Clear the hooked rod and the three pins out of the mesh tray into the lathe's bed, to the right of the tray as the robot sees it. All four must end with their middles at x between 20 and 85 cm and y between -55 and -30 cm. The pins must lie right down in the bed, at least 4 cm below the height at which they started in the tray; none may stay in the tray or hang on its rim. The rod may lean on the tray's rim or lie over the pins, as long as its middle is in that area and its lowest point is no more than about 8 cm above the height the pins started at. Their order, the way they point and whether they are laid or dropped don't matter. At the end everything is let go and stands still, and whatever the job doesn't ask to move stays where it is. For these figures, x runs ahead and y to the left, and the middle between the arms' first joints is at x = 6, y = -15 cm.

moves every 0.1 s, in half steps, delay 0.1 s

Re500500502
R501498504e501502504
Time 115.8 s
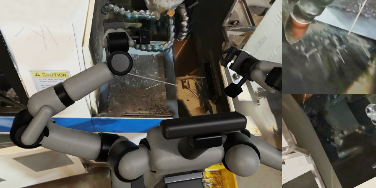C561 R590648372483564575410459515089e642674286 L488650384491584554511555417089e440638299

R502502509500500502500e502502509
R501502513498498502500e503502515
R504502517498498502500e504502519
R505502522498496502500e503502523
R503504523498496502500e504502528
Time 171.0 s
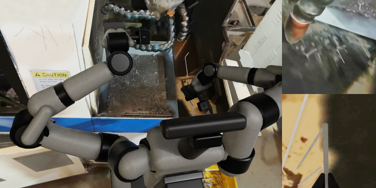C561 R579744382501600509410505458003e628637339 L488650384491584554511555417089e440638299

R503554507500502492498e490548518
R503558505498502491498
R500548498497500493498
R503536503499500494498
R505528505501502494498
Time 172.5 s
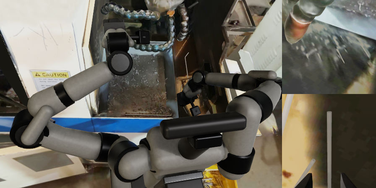C561 R577762383509599507410511458025e622651346 L488650384491584554511555417089e440638299

R505504503
R503504503
R504502501
R503502503
hold
R507480497500504498504
R514458491503506497504
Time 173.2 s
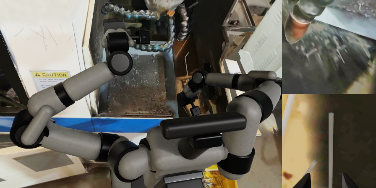C561 R578762383510599507410511459027e623650345 L488650384491584554511555417089e440638299

R516430483503508497507
R521412486505510497505
R521402486505508497507
R520400482505508495505
R512396484503504497506
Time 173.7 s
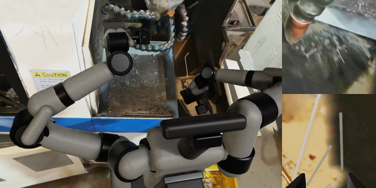C561 R582744379512599509407514466037e628638338 L488650384491584554511555417089e440638299

R505394485
R500394492500498500507
R495394495500494502505e512456464
R489400502499492504507e508464473
R492410500497490503505
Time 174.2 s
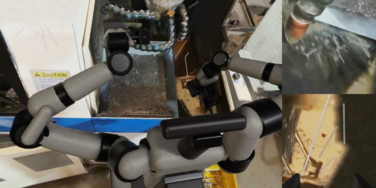C561 R582718377512599509408514464046e632624330 L488650384491584554511555417089e440638299

R495432497496490501500
R493444503498494502500
R499470504
R500490500
hold
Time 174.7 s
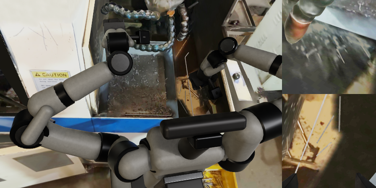C561 R580705377509599507409511459049e631619327 L488650384491584554511555417089e440638299

hold
hold
hold
hold
hold
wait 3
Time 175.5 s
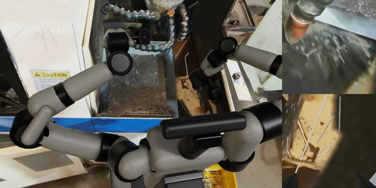C561 R581705377509599507409511459049e631619327 L488650384491584554511555417089e440638299

hold
hold
hold
hold
hold
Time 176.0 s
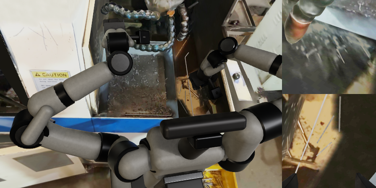C561 R581705377509599507409511459049e631619327 L488650384491584554511555417089e440638299

hold
hold
hold
hold
hold
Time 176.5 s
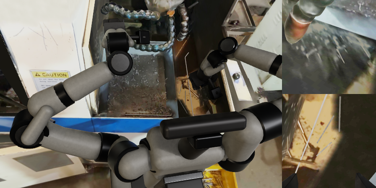C561 R581705377509599507409511459049e631619327 L488650384491584554511555417089e440638299

done
